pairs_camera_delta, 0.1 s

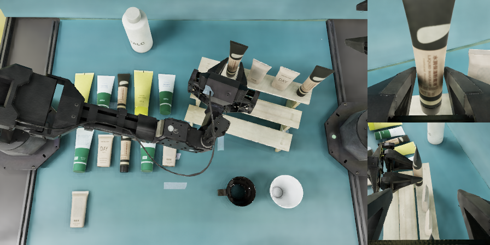R 268 -149 423, -78 -19 60, 41 -88 24, 62. L 115 -135 641, 37 -85 38, 93 35 -13, 26. Camera 778, -3 -27 -96

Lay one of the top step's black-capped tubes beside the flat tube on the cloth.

R: position x=+0 y=+0 z=+0 rotation rx=-0.1 ry=+0.1 rz=+0.0 | L: position x=-21 y=+29 z=-4 rotation rx=-4.8 ry=-1.3 rz=-0.5 grip=-14
